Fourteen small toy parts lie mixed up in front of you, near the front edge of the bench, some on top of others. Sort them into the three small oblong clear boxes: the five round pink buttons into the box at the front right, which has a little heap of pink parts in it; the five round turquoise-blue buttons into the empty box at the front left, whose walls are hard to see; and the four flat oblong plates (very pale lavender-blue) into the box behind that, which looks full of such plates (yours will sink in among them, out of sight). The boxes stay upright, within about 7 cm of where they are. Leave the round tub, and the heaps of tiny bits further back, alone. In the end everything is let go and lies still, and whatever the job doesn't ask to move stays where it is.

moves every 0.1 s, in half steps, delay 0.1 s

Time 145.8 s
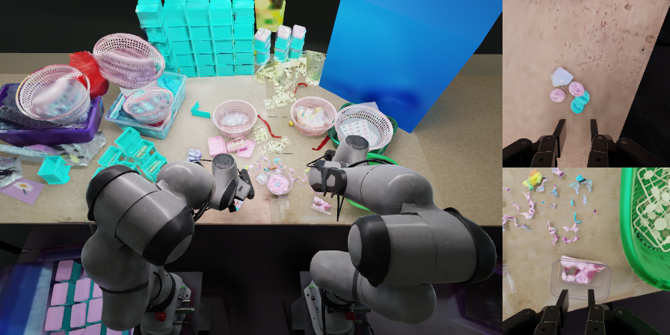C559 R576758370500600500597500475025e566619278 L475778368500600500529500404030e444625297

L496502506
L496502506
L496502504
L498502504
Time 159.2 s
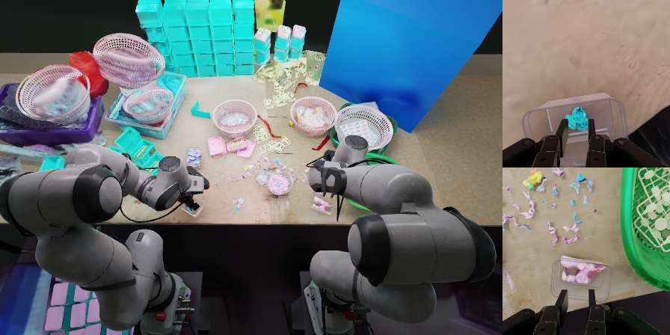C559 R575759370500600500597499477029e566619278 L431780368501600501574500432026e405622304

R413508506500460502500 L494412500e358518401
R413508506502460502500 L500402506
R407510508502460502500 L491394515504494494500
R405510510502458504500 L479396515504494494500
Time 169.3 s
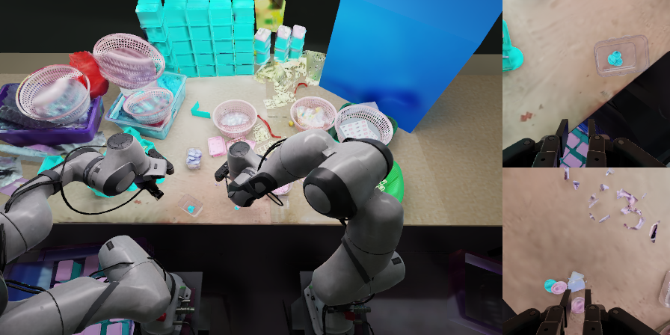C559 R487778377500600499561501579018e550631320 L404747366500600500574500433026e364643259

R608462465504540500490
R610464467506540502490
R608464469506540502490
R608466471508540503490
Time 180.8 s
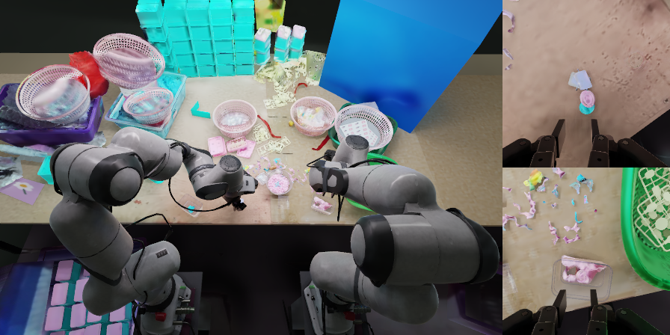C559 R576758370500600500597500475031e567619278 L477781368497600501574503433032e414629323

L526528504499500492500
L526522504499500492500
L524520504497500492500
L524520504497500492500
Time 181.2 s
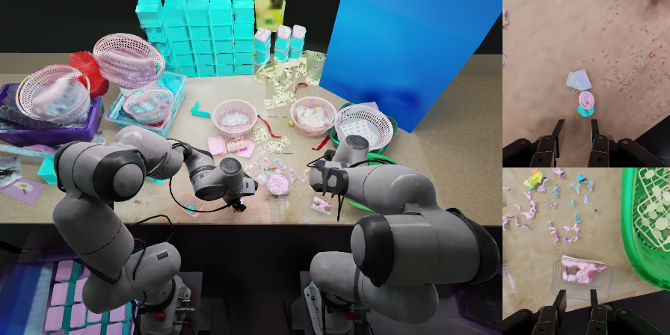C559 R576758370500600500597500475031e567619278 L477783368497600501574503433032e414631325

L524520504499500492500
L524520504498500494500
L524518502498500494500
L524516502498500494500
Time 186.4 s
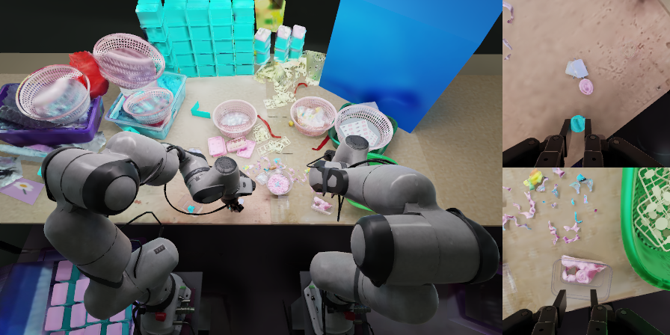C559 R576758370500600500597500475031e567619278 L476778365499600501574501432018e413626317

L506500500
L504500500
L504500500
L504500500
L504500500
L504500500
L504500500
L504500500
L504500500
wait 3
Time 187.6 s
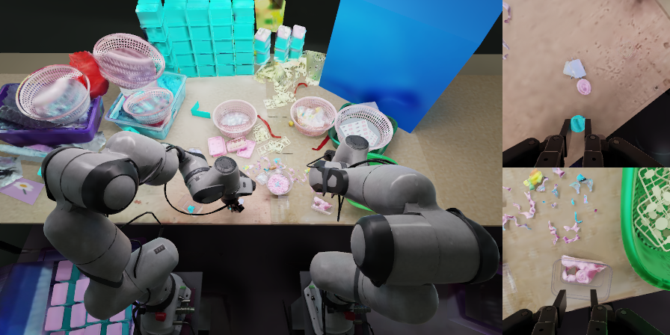C559 R576758370500600500597500475031e567619278 L476778364500600500574500433018e413626317

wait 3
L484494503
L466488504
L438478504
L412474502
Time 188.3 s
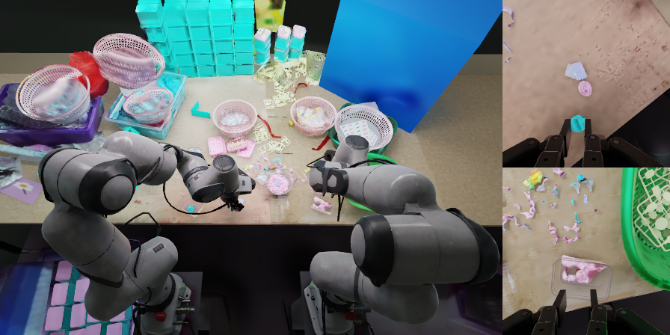C559 R576758370500600500597500475031e567619278 L476776366502600500574498432018e411626316

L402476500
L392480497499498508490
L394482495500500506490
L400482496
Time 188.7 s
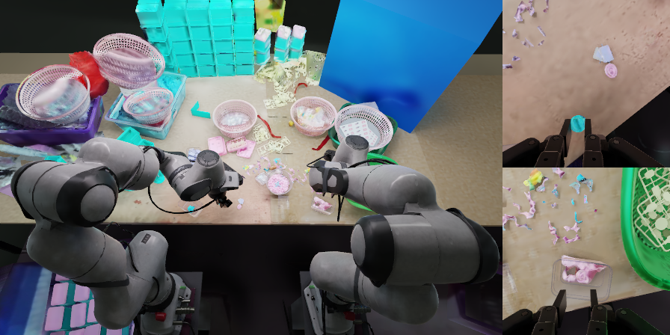C559 R576758370500600500597500475031e567619278 L463772367502600501574499433018e403624308

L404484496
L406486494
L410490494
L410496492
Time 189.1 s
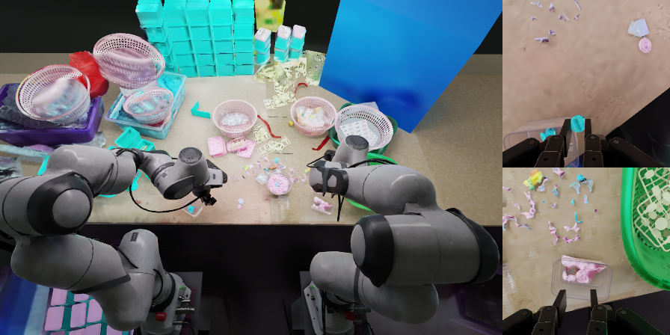C559 R576758370500600500597500475031e567619278 L449769369500600501574501433018e394624302

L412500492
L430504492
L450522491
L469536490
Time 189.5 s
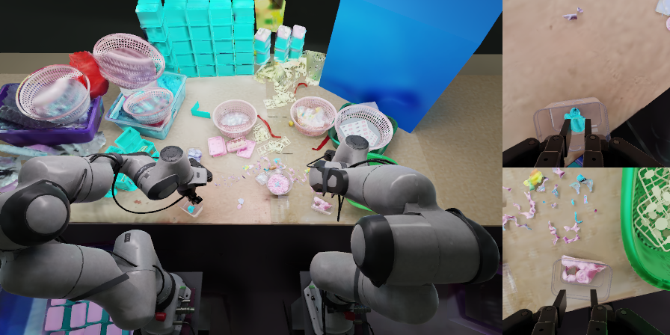C559 R576758370500600500597500475031e567619278 L435769370502600501575499434018e383627295

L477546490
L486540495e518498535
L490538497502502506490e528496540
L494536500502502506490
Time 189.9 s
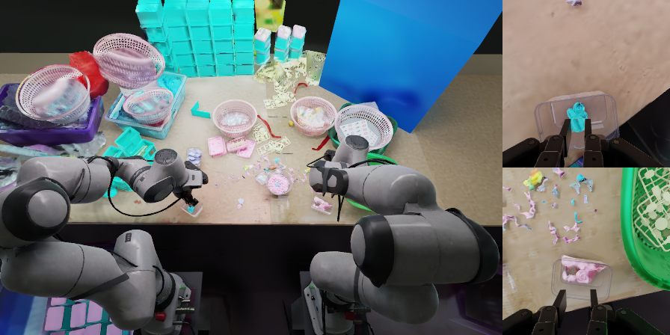C559 R576758370500600500597500475031e567619278 L432772369503600499575497434018e383627296

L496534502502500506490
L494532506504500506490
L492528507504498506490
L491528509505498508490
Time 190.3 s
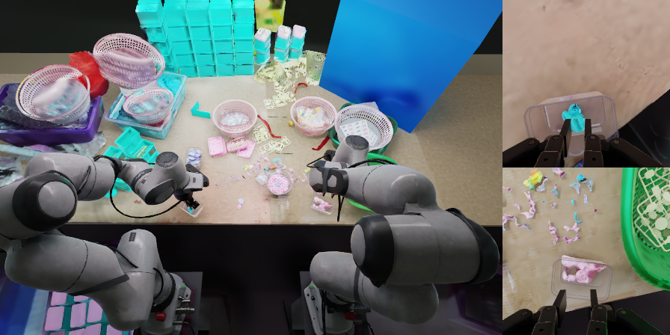C559 R576758370500600500597500475031e567619278 L433777367504600498574496433018e384627301

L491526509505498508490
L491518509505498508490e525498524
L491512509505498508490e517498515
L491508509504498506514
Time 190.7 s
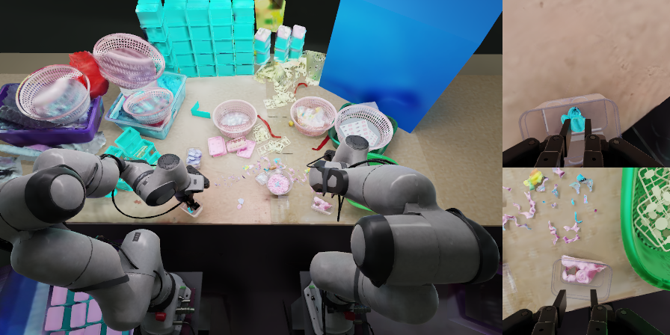C559 R576758370500600500597500475031e567619278 L433780368503600498574497432018e387627304

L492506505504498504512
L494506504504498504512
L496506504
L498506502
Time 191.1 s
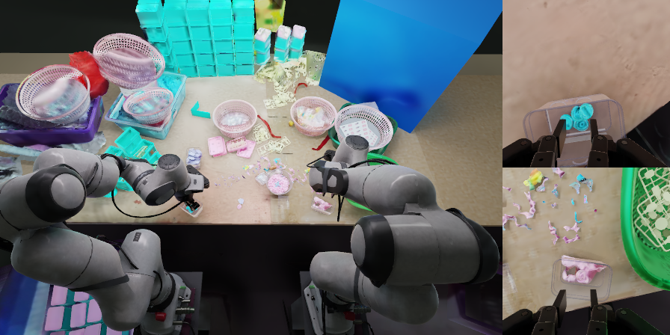C559 R576758370500600500597500475031e567619278 L432780368502600499574498433031e387627305

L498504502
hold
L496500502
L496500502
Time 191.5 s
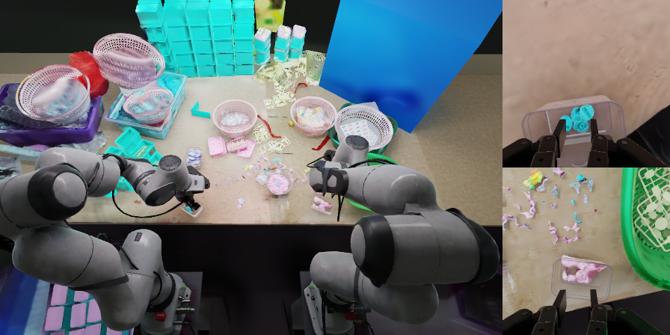C559 R576758370500600500597500475031e567619278 L432780368501600500574499433030e387628306

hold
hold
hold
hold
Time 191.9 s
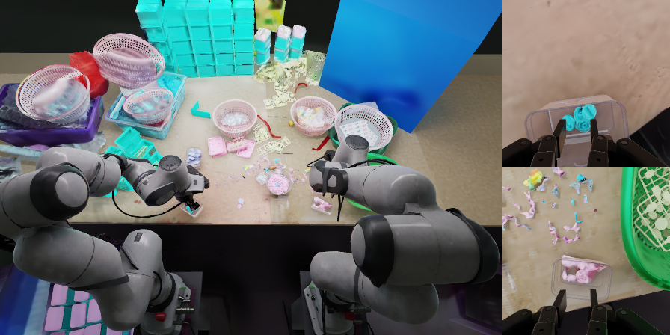C559 R576758370500600500597500475031e567619278 L431780369500600501574500433030e388627306

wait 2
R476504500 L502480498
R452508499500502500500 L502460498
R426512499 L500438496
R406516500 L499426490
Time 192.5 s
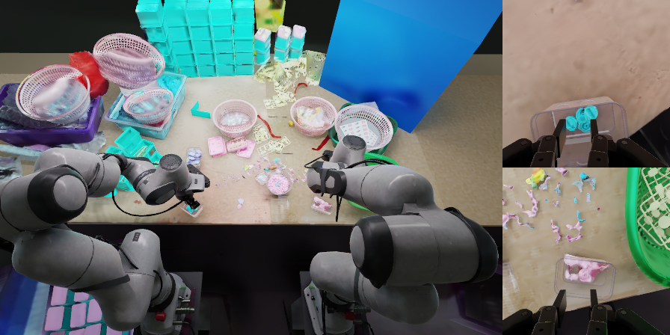C559 R573759370501600500597499475031e567619278 L431778370499600503574502433030e387627303

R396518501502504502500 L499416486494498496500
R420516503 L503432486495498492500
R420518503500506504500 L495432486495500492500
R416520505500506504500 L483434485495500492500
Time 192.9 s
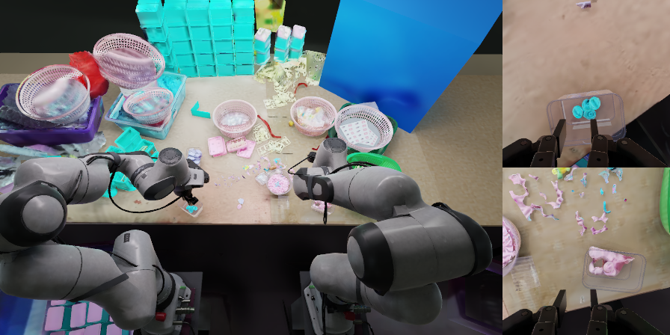C559 R560760369502600501597498475031e565619277 L430769370497600503575504433030e381628294

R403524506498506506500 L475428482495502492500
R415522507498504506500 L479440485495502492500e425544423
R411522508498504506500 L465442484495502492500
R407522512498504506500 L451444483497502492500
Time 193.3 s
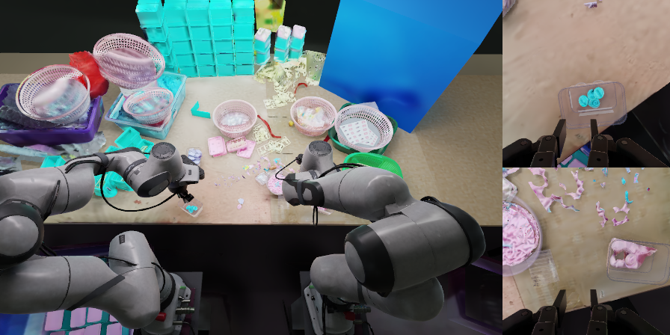C559 R551761368503600501596498474031e564619279 L427762370497600502575504434030e374631286

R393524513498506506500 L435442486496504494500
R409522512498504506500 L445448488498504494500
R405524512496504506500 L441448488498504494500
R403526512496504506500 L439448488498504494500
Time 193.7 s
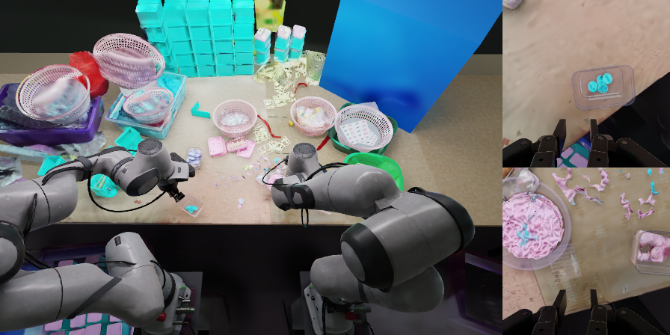C559 R540763368503600502596498473031e562619282 L420757369498600501575502434030e367636277

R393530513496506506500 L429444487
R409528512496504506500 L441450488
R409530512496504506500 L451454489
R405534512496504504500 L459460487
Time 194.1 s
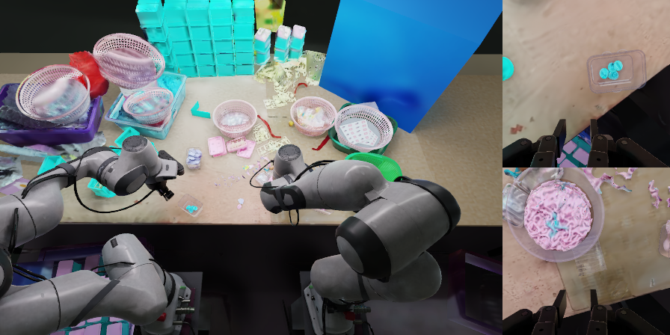C559 R527765368502600502596499470031e560619288 L411752368499600501576501434030e363640267

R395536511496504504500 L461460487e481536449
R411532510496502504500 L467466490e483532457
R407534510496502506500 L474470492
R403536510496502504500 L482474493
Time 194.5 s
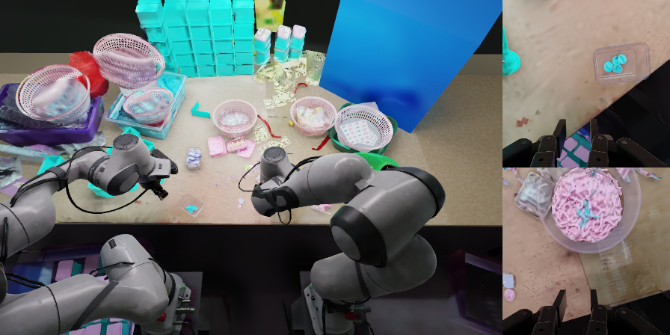C559 R515768368502600502595499469031e558620295 L407750367500600500576500434030e361643263

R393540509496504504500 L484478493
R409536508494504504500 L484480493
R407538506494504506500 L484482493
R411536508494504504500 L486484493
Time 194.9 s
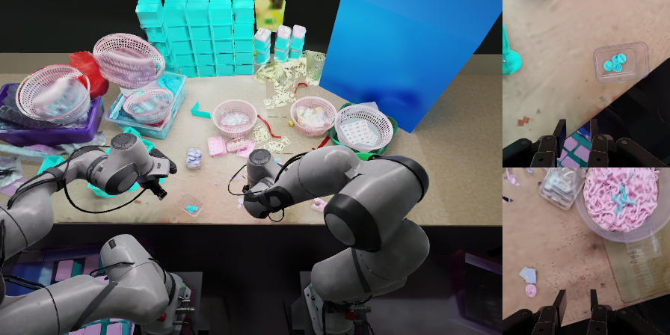C559 R504771368502600502595499468031e556622302 L406749367500600500575500434030e361645262

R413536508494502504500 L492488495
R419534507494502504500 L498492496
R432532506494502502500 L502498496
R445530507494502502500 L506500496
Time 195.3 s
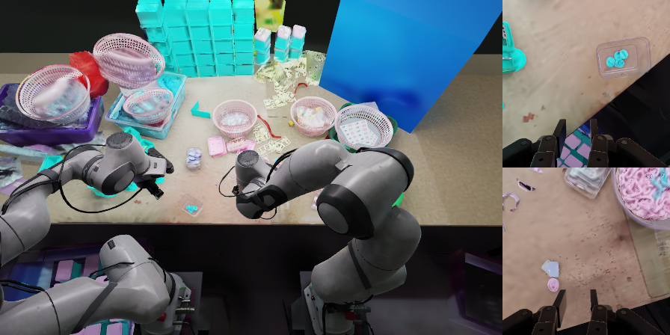C559 R494773368501600502595500468031e554625309 L404747367500600501574500433030e360646259

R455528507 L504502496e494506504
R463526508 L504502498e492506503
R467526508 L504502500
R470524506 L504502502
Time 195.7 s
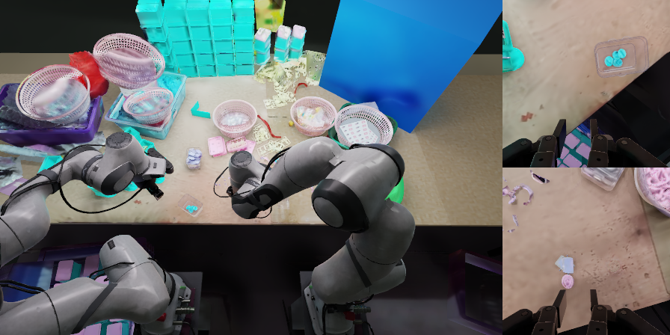C559 R489775368500600502595501468031e552627312 L404747366501600500574499433030e360646259

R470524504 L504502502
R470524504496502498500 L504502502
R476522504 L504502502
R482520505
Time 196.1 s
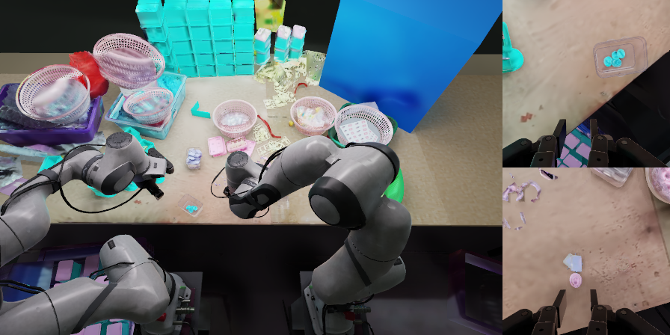C559 R485776368500600502595501467031e551628314 L405747366501600500574499432030e360647259

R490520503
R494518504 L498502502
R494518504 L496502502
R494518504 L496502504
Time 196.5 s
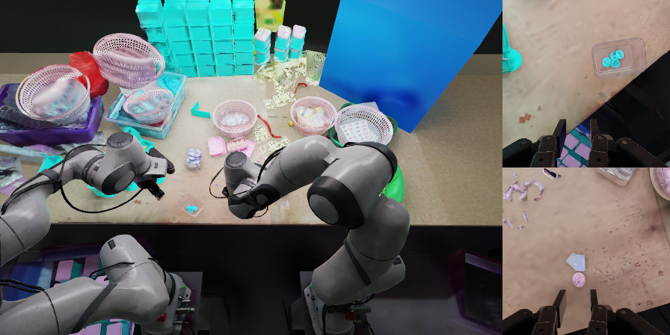C559 R484776369500600502594501467031e550628315 L405747366501600500574499433030e359647260

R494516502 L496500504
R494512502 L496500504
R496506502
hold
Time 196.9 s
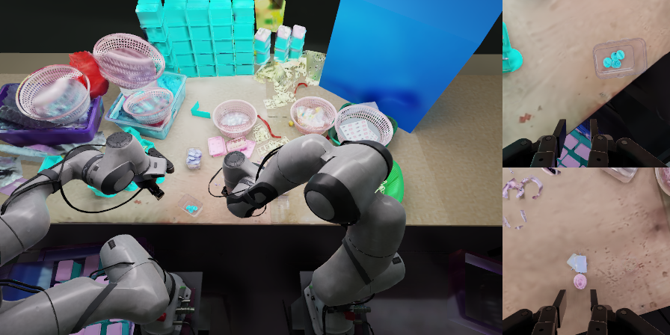C559 R483778369500600500594500467031e549630317 L405747366501600500574499433030e359647260

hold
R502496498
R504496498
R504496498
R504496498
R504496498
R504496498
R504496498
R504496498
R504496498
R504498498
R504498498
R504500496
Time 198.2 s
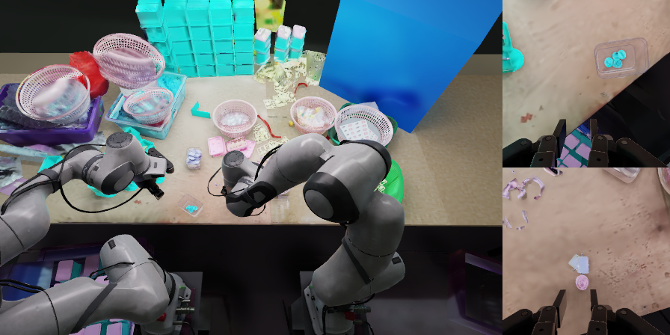C559 R483778369501600500594499467031e549630318 L405747367501600500574499433030e359647260

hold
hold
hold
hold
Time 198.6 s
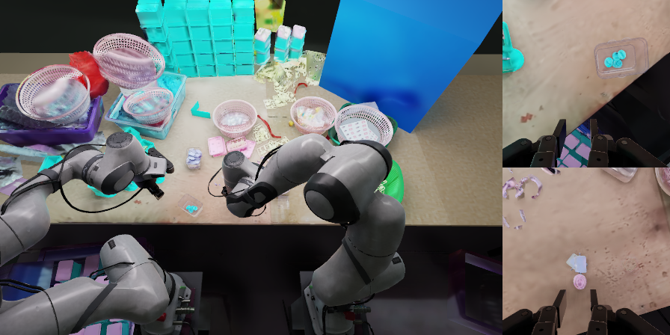C559 R484778369501600500594499467031e549630317 L405747367501600500574499433030e359647260

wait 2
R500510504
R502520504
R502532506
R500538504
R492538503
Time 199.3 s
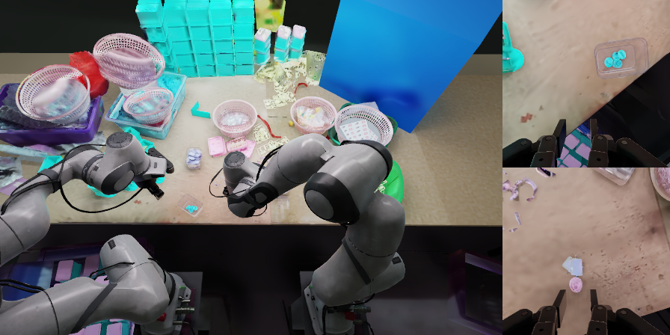C559 R485779369502600500594498467031e549630318 L405747367501600500574499433030e359647260

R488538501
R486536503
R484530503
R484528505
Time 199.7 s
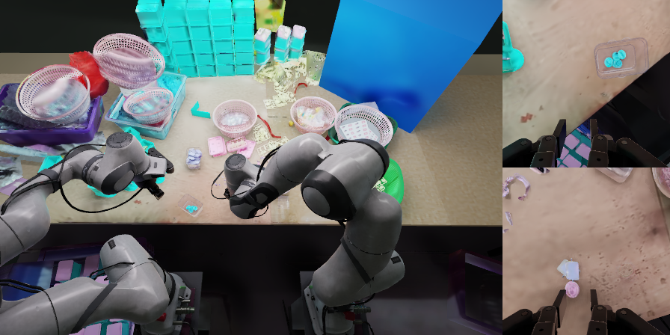C559 R486782369502600500594498467031e548631319 L405747367501600500574499433030e359647260

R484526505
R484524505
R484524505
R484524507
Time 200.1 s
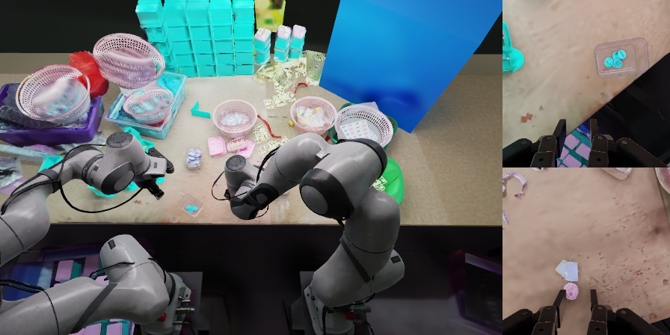C559 R486784369502600500594498467031e547632321 L405747367501600500574499433030e359647260

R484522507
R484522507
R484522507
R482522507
